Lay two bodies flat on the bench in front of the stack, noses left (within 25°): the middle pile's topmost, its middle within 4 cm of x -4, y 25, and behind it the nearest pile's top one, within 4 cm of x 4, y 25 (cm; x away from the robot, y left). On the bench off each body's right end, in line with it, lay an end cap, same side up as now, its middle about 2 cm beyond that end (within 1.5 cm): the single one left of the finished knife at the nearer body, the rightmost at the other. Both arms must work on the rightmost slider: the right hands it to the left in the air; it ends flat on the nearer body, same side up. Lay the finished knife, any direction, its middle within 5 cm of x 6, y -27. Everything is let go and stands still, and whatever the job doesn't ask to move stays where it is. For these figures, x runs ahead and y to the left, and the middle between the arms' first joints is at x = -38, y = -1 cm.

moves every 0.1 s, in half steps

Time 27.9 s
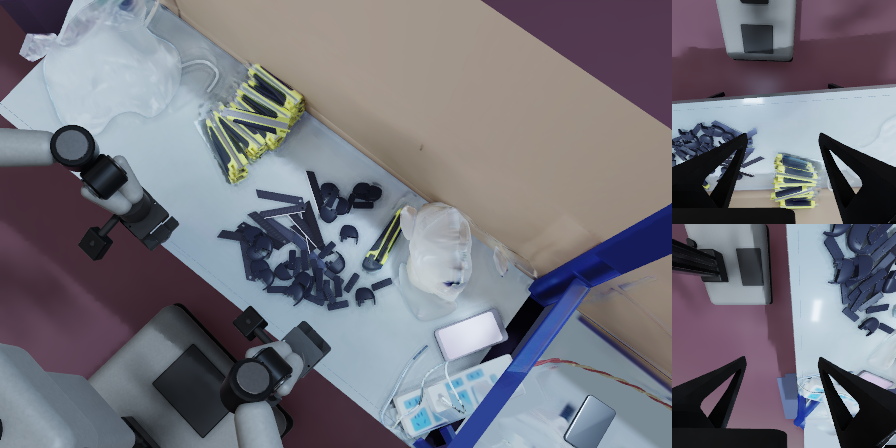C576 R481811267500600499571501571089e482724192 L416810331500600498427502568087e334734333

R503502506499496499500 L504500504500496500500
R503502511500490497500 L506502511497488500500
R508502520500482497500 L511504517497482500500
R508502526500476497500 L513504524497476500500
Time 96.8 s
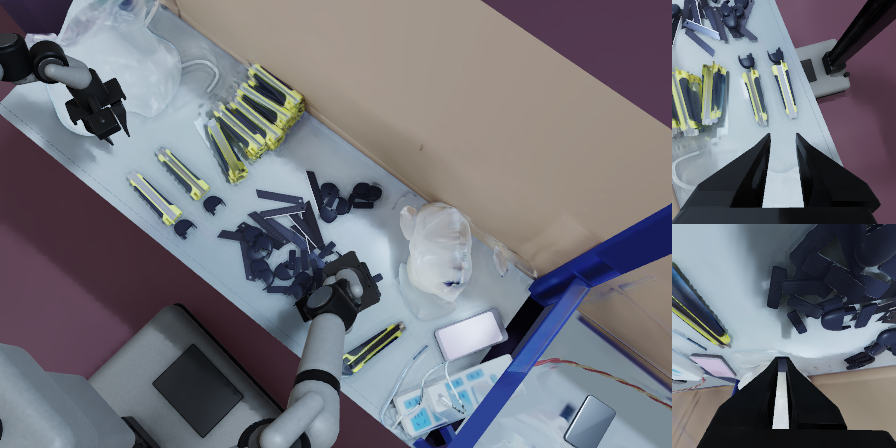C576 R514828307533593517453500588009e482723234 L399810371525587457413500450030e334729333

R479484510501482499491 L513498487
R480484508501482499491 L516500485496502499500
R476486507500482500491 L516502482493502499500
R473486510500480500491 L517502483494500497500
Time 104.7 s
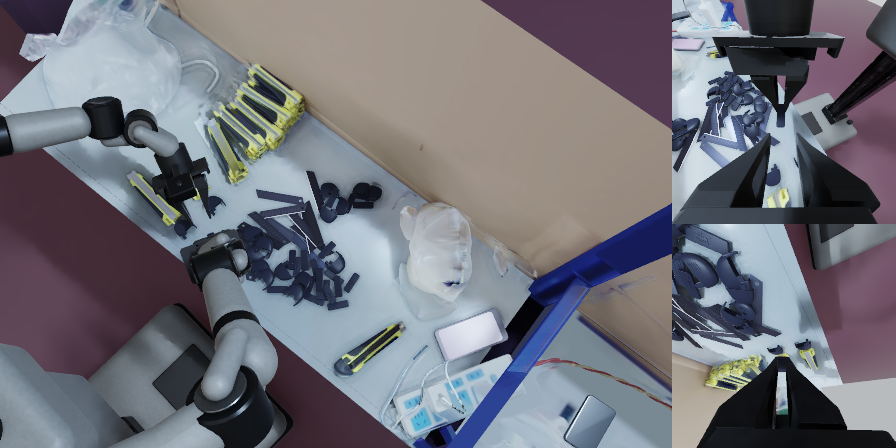C576 R444818321486593534407499463009e470710250 L439811332531562428408500461030e346745336

R499496504
R499496504 L503504494
R499498504 L507508490
R499496504 L506508492
R497496503 L506508492
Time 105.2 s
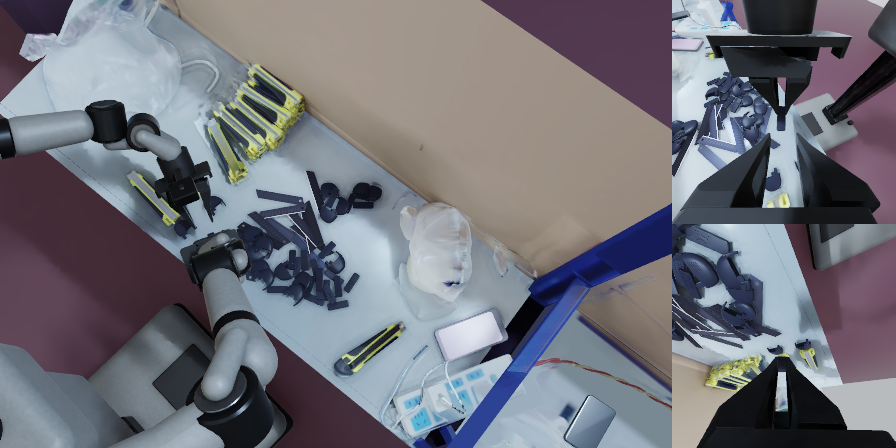C576 R444818321486593534407499463009e470710250 L440812330531562428408500461030e347746336

R497496503 L506508492
R499496504 L506508489
R499496504 L506508489
R499498504 L506508492
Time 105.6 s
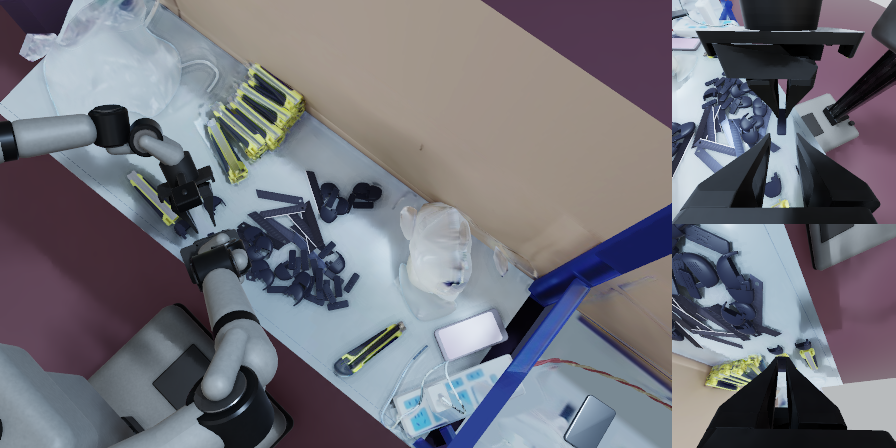C576 R444818321486593534407499463009e470710250 L441813329531562428408500461030e347747336

R499496504 L506508492
R497496503 L504506493
R497496503 L504506493
R499496504 L504506493
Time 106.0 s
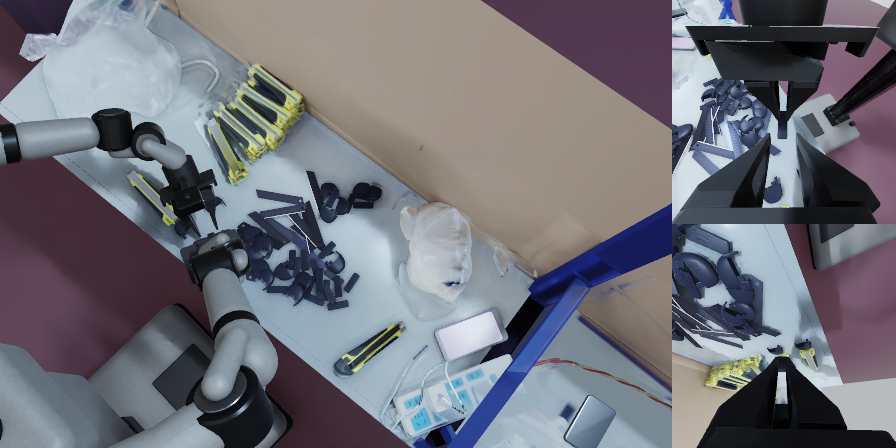C576 R444818321486593534407499463009e470710250 L442815327531562428408500461030e348748336

R499496504 L504508493
R499496504 L504506493
R499496504 L504506493
R497498503 L503506494
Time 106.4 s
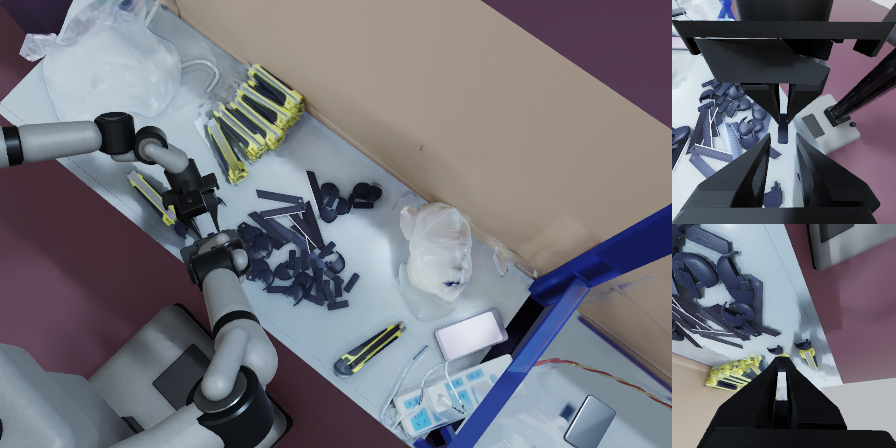C576 R444818321486593534407499463009e470710250 L443816326531562428408500461030e348749336

R497496503 L503506492
R497496503 L503506492
R499496504 L503506494
R499496504 L501504499
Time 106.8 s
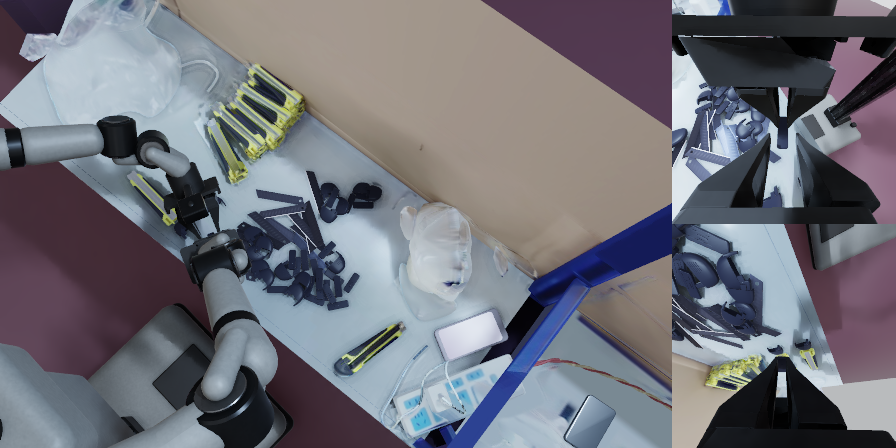C576 R444818321486593534407499463009e470710250 L443817324531562428408500461030e348749336

R499496504
R499496504
R497496503
R497496503 L500502500499500501470
R499496504 L500500500497500500470
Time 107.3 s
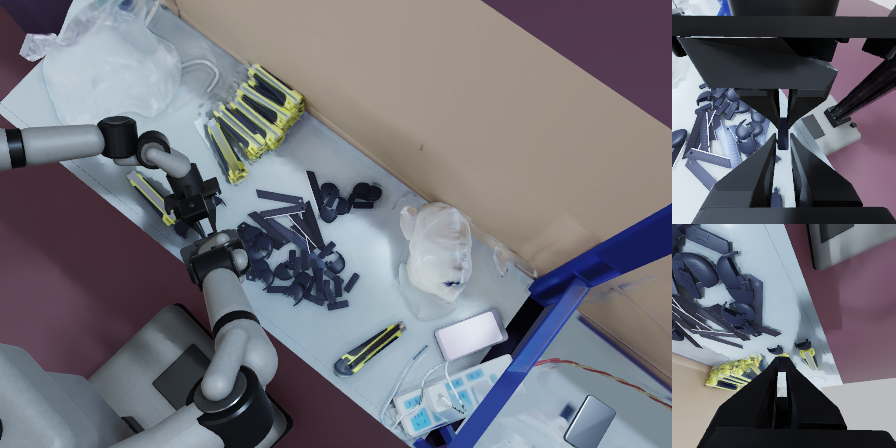C576 R444818321486593534407499463009e470710250 L443817324531562428408500461013e349749336

R499496504 L500498500499500499484
R497496506 L500498500500500500492
R497496506 L499500501500500500492
R497496506 L499500501500500500492
R497496506
R497496506
R497496506
R497496506
R496496504
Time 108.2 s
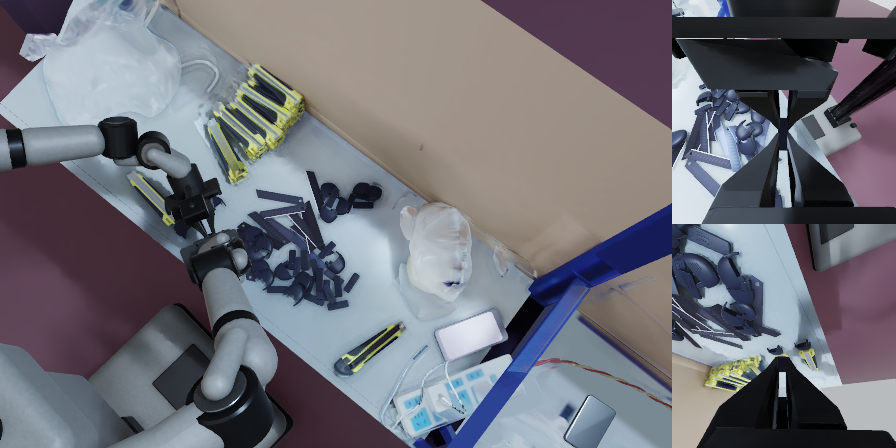C576 R444818321486593534407499462009e470710250 L443817324531562428408500461009e349750336

R496496504
R496496504
R497496506
R497496506
R499498504
R496498504
R497498503
R497498503
R497498503501498501517
R497498503501498501517
R497498503501500501514
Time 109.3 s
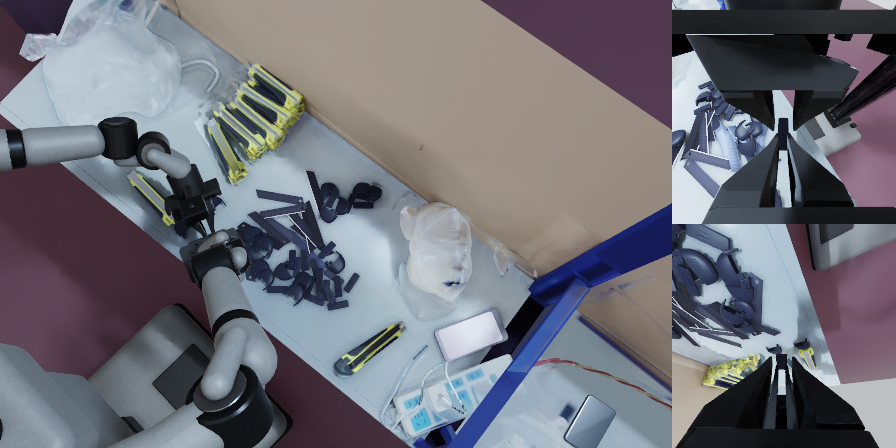C576 R444817321485593534408499461024e470710250 L443817324531562428408500461009e349750336

hold
hold
hold
hold
R507496490
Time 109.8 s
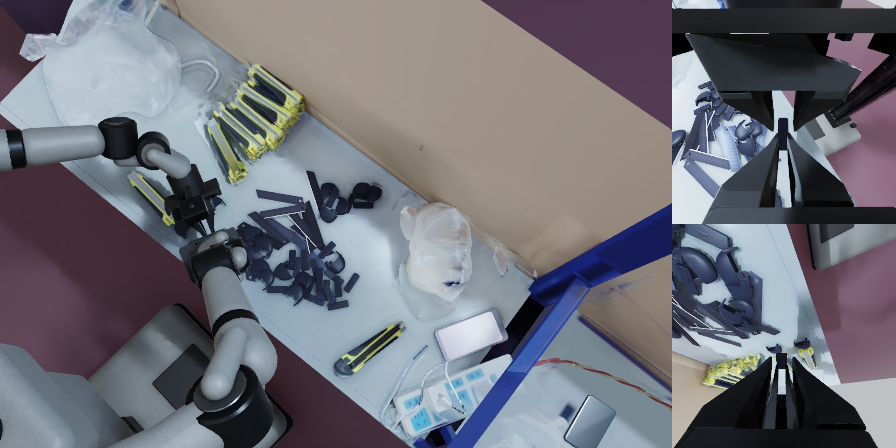C576 R444817321485593534408499461024e470710250 L443817324531562428408500461009e349750336

R511494477
R511494480
R516496476 L497500503
R514494475 L494500506500498500492
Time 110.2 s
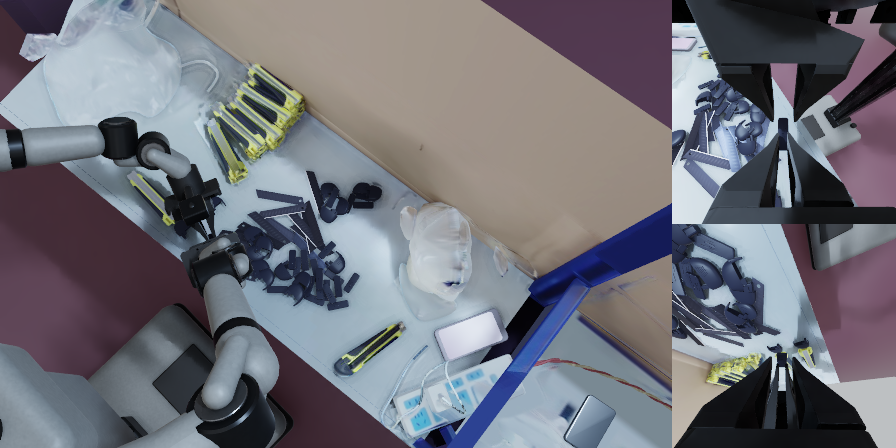C576 R445816318485592535408499461024e471708247 L443817324531562428408500461009e348750336

R517494469 L493500504500496500492
R517492469 L490502507
R514492469 L493500507499496499492
R516492470 L494500503499496499492
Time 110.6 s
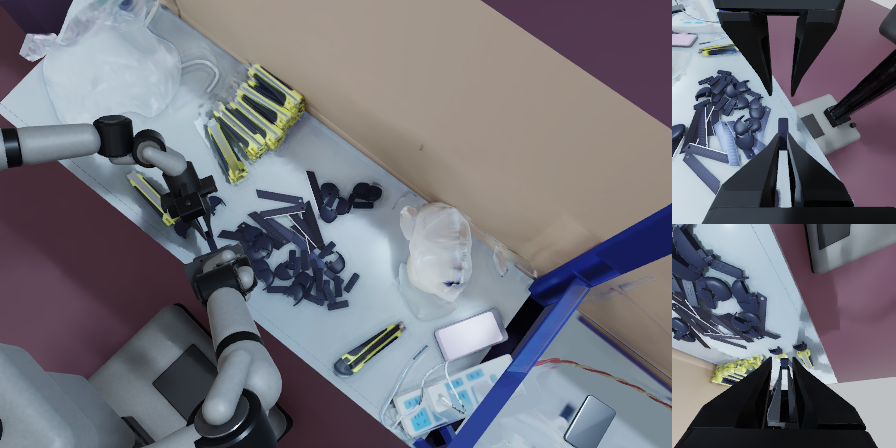C576 R448814313485593535408499461024e472705242 L441818326532562429409500459009e347749336

R513496476 L494502503
R513496476 L489500508499494499492
R511494472 L484500510499492499492
R516494468 L477504514500490500492
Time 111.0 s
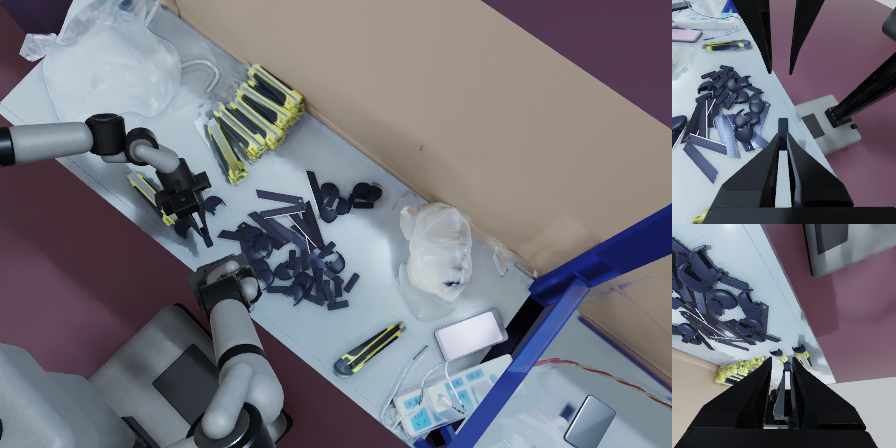C576 R449813308485593535408500461024e472703239 L439818328535563430410500455009e345747335

R517492469 L479502515499490499492
R514492469 L479502513499490499492
R514492469 L477504514499490501492
R513494473e509498469 L482502510500492500492
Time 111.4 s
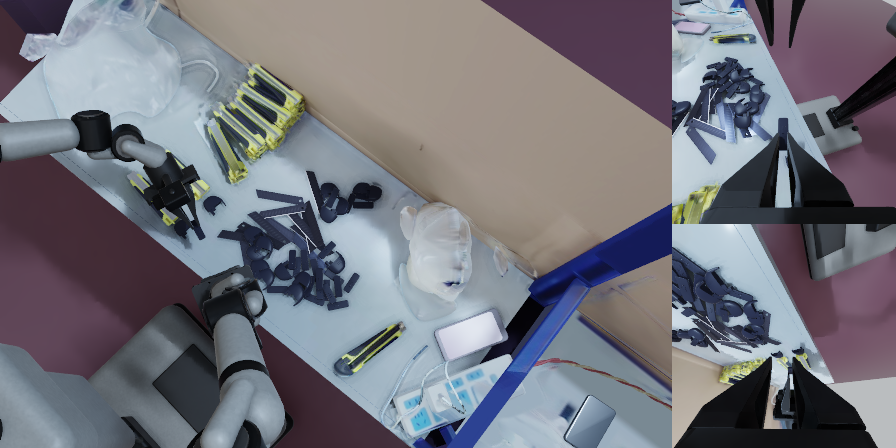C576 R452811303485593535408500461024e472700234 L435819331539563433414500450009e342745335

R510496482e511502475 L480504508499492499492
R509498486 L477506508497492500492
R503500486 L473508513497490500492
R503500486 L474506514499490499492
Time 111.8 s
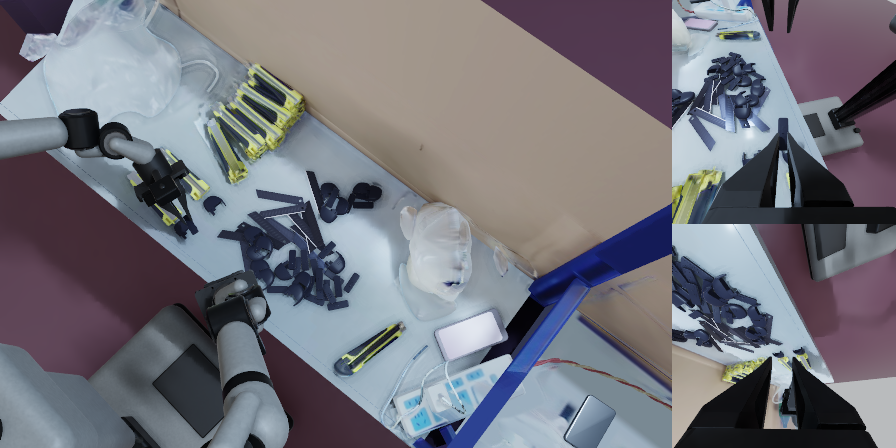C576 R453810301485592536408500462024e473700231 L431819334543562435416501445009e339743334

R504500484 L473508515499490501492
R504500484 L473508515499490501492
R506500483 L474506514500488500492
R506502486e509506483 L477506511499490501492
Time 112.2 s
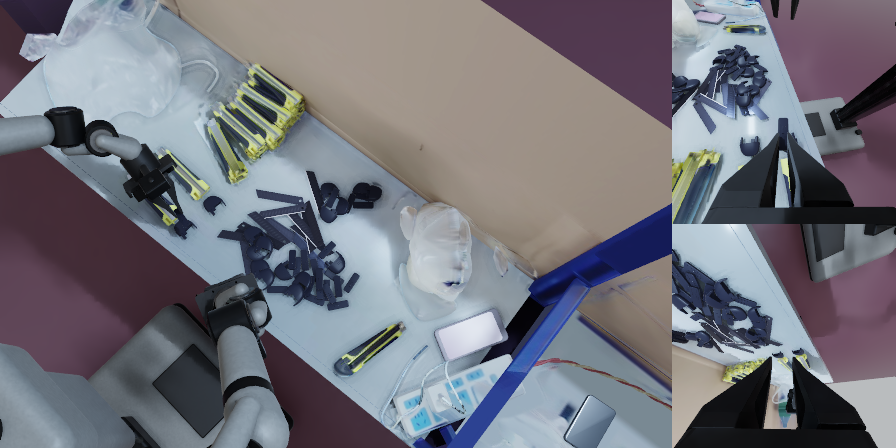C576 R454810300485592535408500462024e473700230 L427820337547562438420501440009e336740333

R503502489e509508486 L476508513499490501492
R501502493 L479508513499490499492
R499504493 L474512514499488499492
R501502496 L473512515499486501492
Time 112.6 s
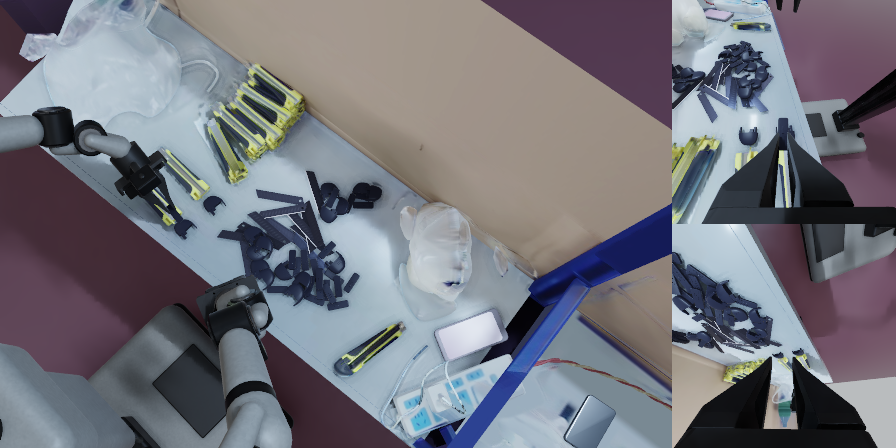C576 R454809299485592535408500461024e474701228 L422821340552562441424501435009e334739332

R500502494 L472512517499486501492
R501502496 L473510518499486501492
R501502496 L479510515499488501492
R501502496 L480514511499494501492
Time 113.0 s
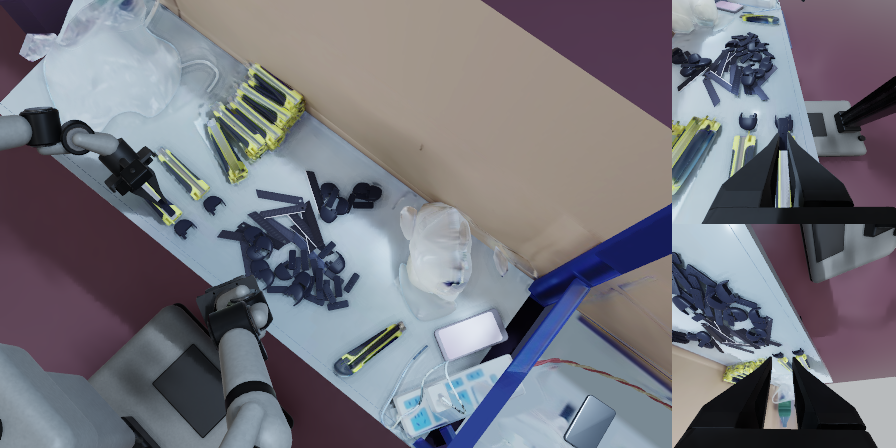C576 R454809299485592535408500461024e474701228 L418822343556562444429501430009e333737332

R503502494 L483514511
R501502496 L484514510
R501502496 L486512508
R501502496e507508493 L489510508
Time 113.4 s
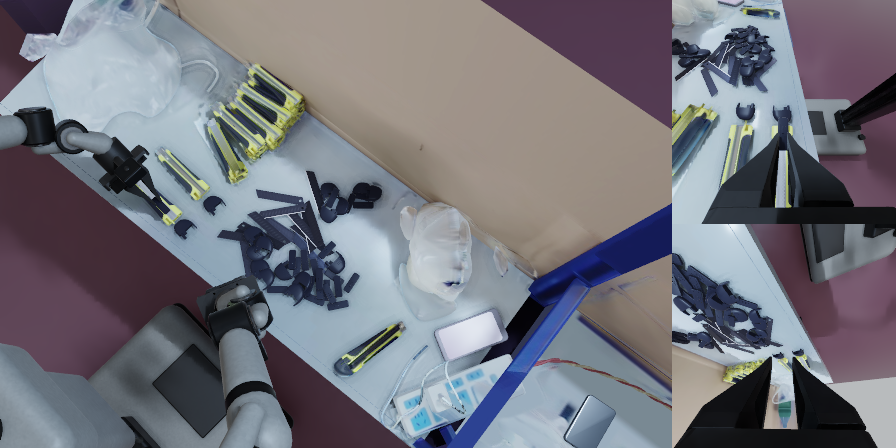C576 R454809299485593535408500461024e474701228 L415825345556562445430500428009e332738331

R500502497e507508493 L490508510
R501504496 L493506507
R501504496 L493506507
R501502496 L494506506
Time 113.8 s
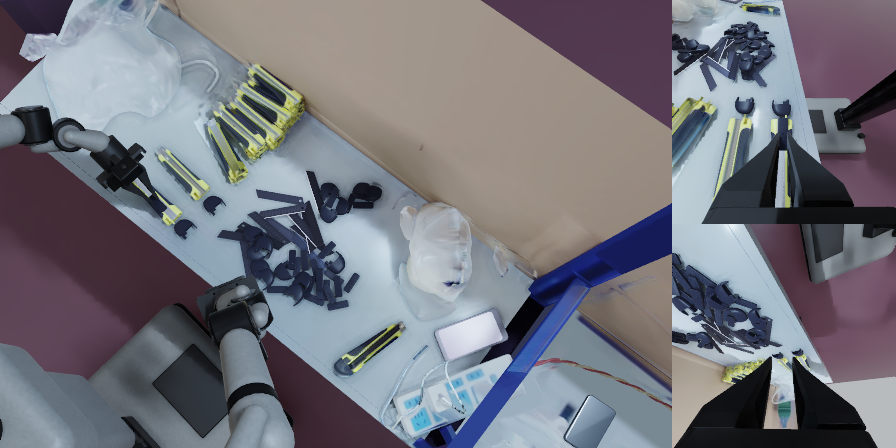C576 R454809299485592535408499461024e475702227 L413827346556562445430500428009e332739331

R501502496 L494506506
R503502497 L494504506
R503502497 L493506507
R503502497 L497504506
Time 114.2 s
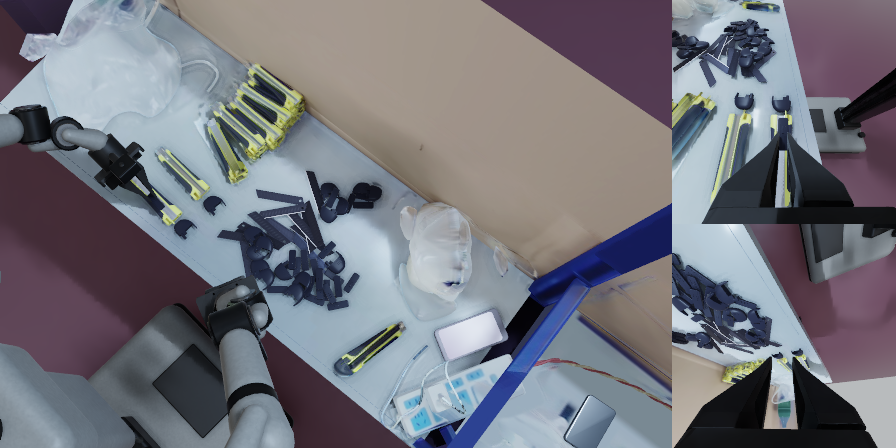C576 R454809299485592535408499461025e475702227 L412828347556562445430500428009e332740331

R503502497 L497504503
R503502497 L497506503
R503502497 L494508506
L496508507
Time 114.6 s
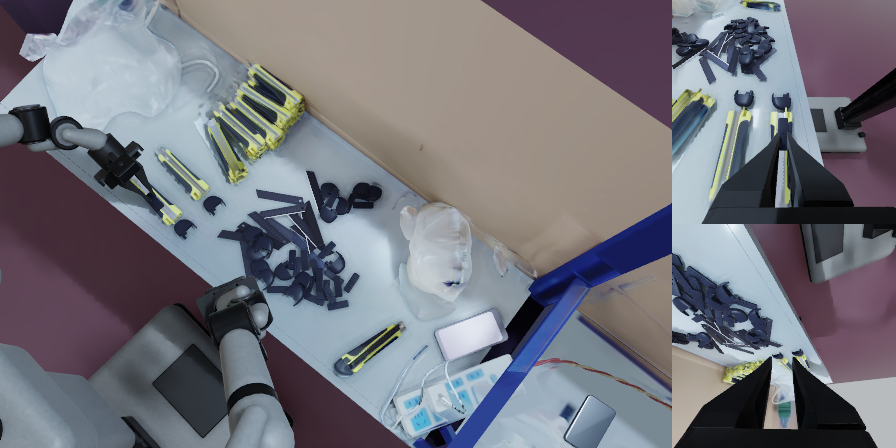C576 R454810299485593535408500461024e475702227 L411829348556562445430500428009e333741332

L497508506
L496508504
L496506501
hold
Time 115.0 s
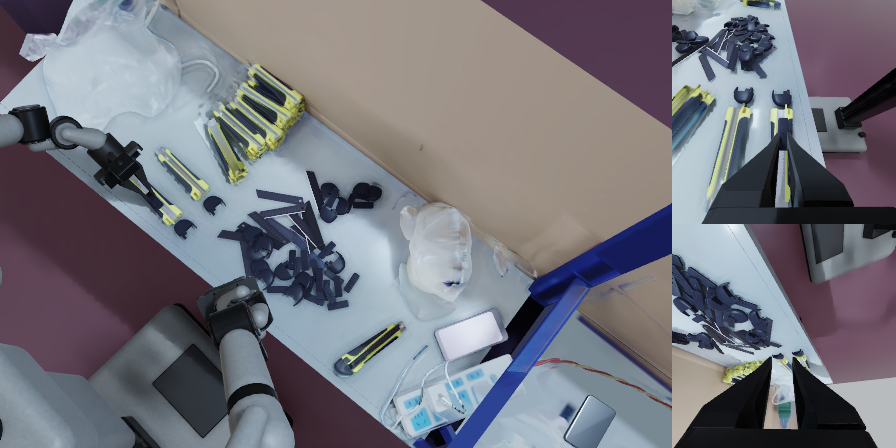C576 R454810299485593535408500461024e475702227 L411830349557561445431500428009e333742332

hold
hold
hold
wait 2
L501506501
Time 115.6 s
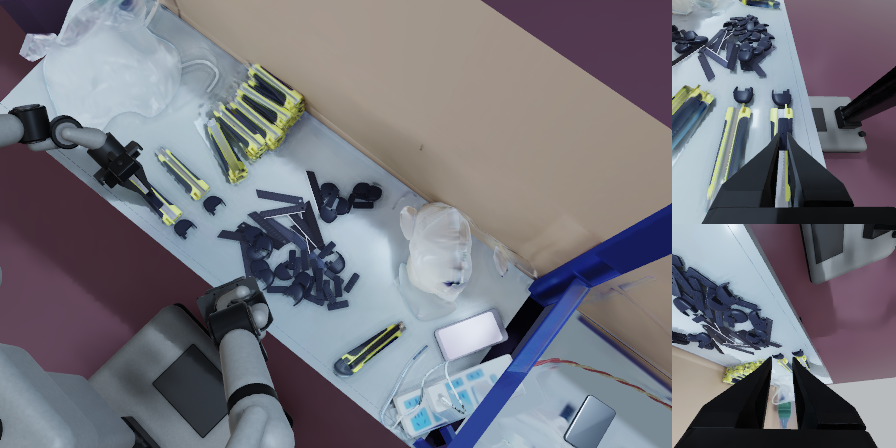C576 R454810299485593535408500461025e475702227 L410830349556562445430500428009e333743332

L503512506
L503516503
L503518500500502500492
L501516499
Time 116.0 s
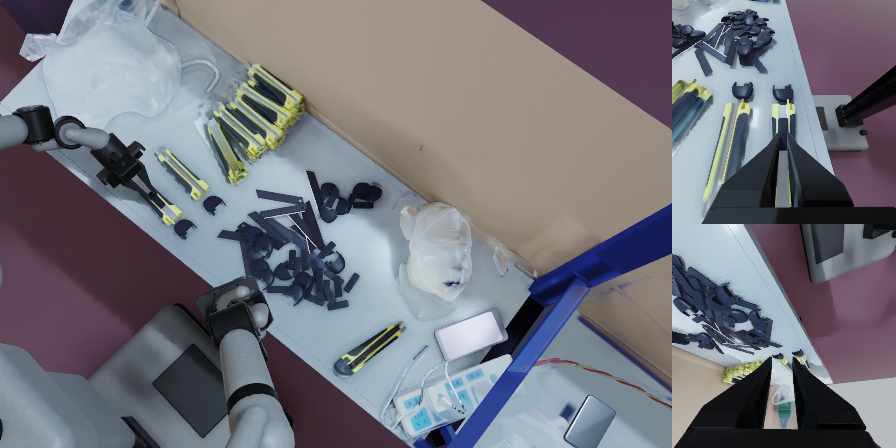C576 R454810299485593535408500461025e475702227 L411833350556562445430500429009e334745332

L503512500
L501506499
hold
hold
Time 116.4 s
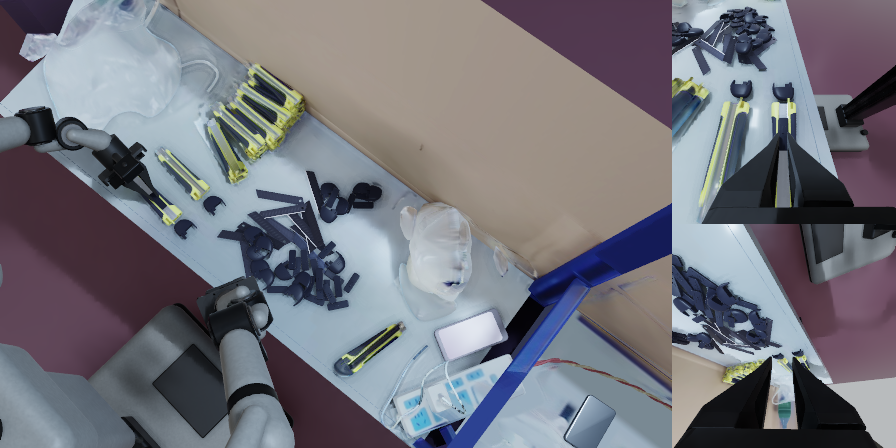C576 R454810299485593535408500461025e475702227 L411835350556562445430500429009e335747332

hold
L500500500500500500514
L500500500500500500513
L500500500500500500511
hold
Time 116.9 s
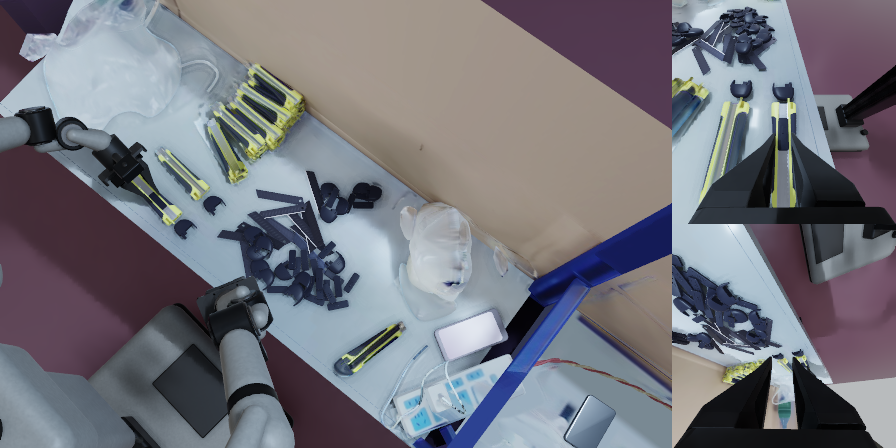C576 R454810299485593535408500461025e475702227 L411835350556562445430500429018e334746332

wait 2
L499488501
L497478503
L493472507
L496466510
L493468507
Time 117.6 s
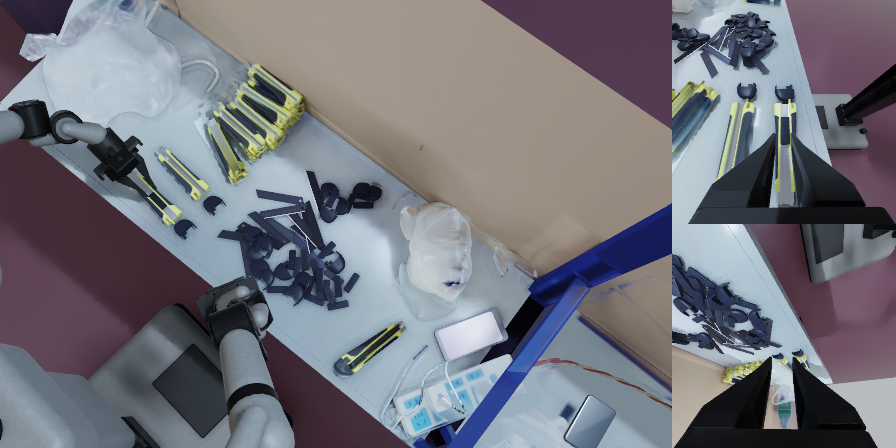C576 R454810299485593535408500461025e475702227 L410830352556562445430501429018e333743332

L493468504
L491472503
L493472504
L493472504
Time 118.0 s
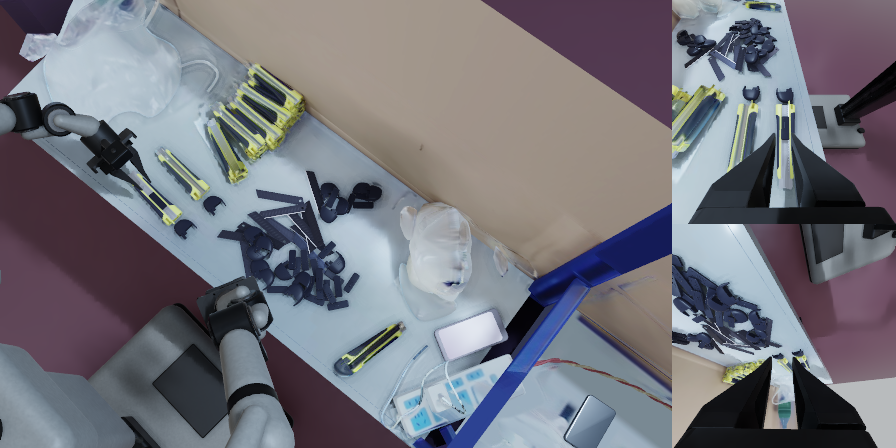C576 R454810299485593535408500461025e475702227 L408825353556563445430500429018e332739332

L491470503
L491468506
L491468506
L494478503
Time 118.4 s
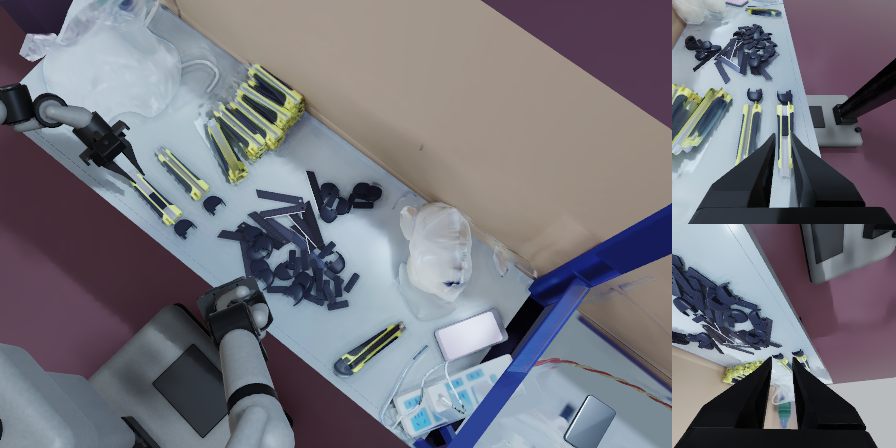C576 R454810299485593535408500461025e475702227 L407819355556563446430500429019e331735331

L494480500
L494478500
L497482500
L499490499
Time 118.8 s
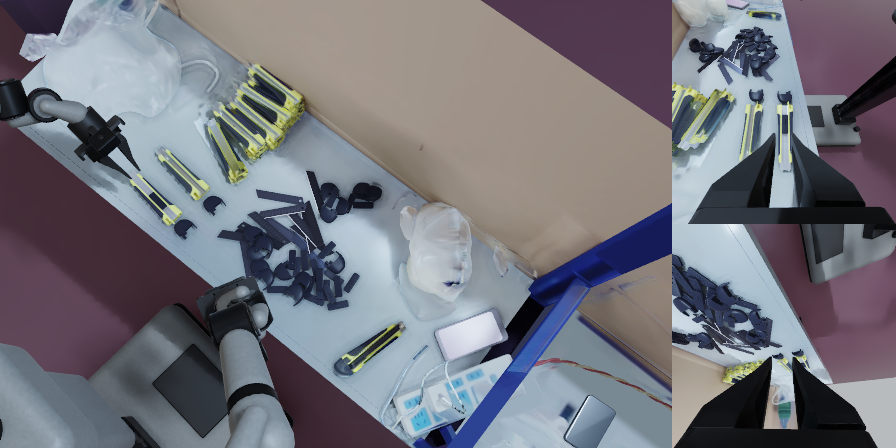C576 R454810299485593535408500461025e475702227 L405817356556563446430500429019e331733331

L501496493
L500496494
L501498496
L501498496
L501498496
L501498496
L501498496
L501498496
hold
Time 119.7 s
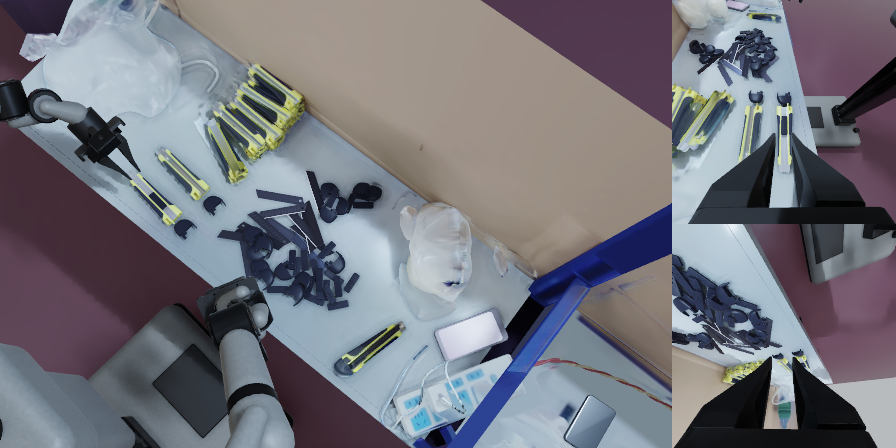C576 R454810299485593535408500461025e475702227 L406816356556562445430500429019e331732331

hold
hold
hold
hold
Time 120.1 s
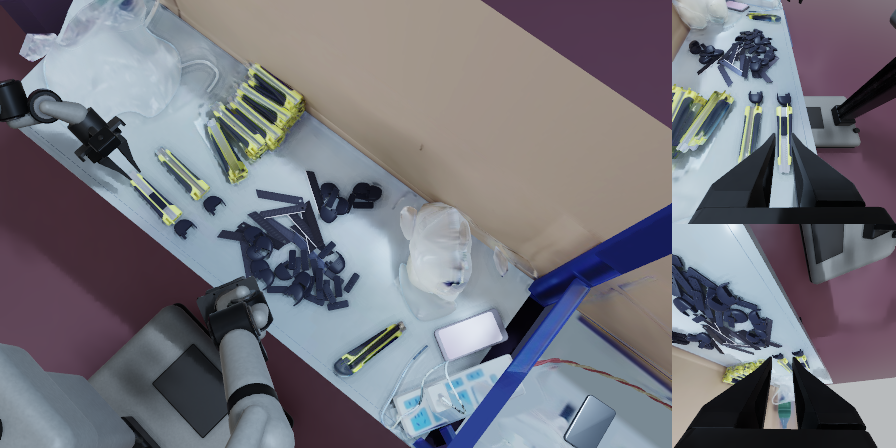C576 R454810299485593535408500461025e475702227 L406816355556562445430500429019e331732331

hold
hold
hold
hold
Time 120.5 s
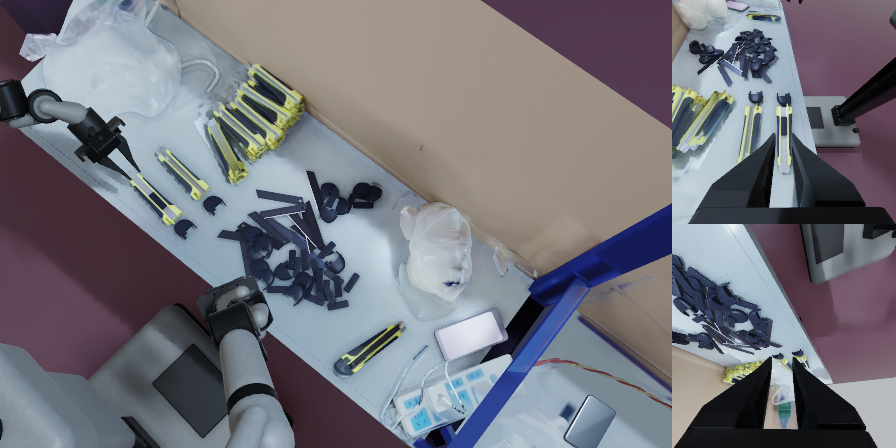C576 R454810299485593535408500461025e475702227 L406816355556562445430500429019e331732331

hold
hold
hold
hold
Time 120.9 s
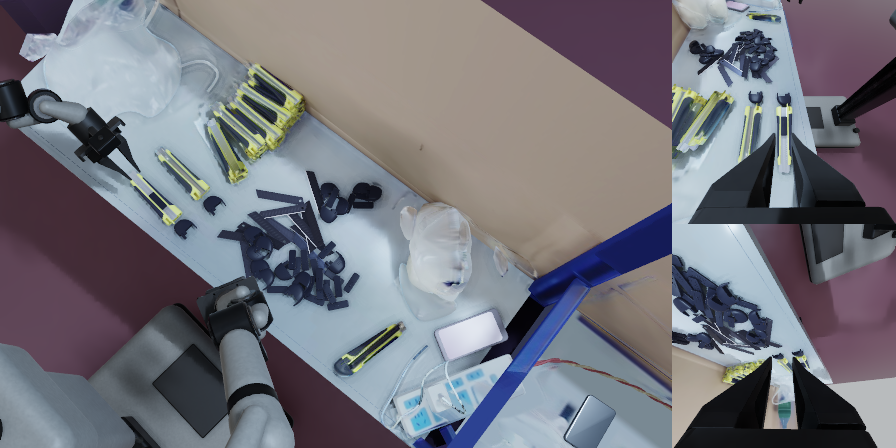C576 R454810299485593535408500461025e475702227 L406816355556562445430500429019e331732331

done
